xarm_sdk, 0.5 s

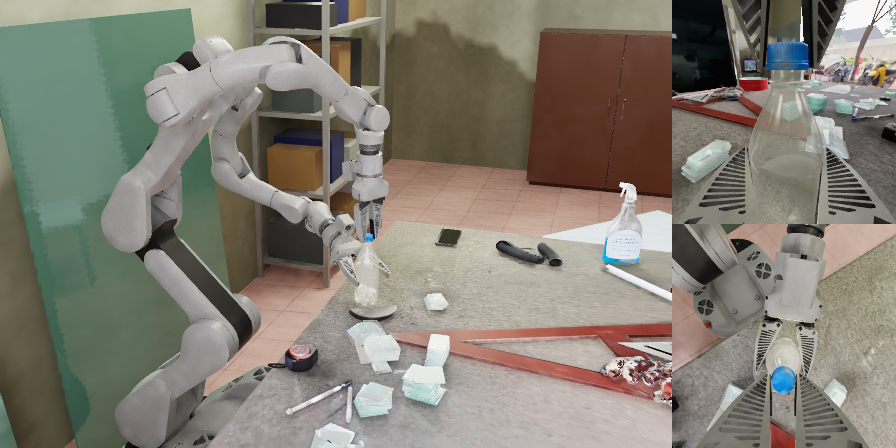R 430 95 209, 1 0 -100, 52 86 0, 31. L 448 80 88, 74 -62 -26, -65 -76 0, 94. Camera 970 -1670 916, -32 88 -34, 94 34 0
right.set_servo_cartesian([430.5, 95.4, 209.1, 179.8, 0.3, 148.9])
right.set_gripper_position(222)
left.set_servo_cartesian([448.1, 80.5, 88.0, 180.0, -75.0, -40.2])
left.set_gripper_position(665)

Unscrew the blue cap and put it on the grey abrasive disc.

right.set_servo_cartesian([428.0, 95.6, 257.8, 179.9, 0.0, 149.8])
right.set_gripper_position(185)
left.set_servo_cartesian([448.3, 80.6, 88.0, 179.9, -74.9, -40.0])
left.set_gripper_position(616)
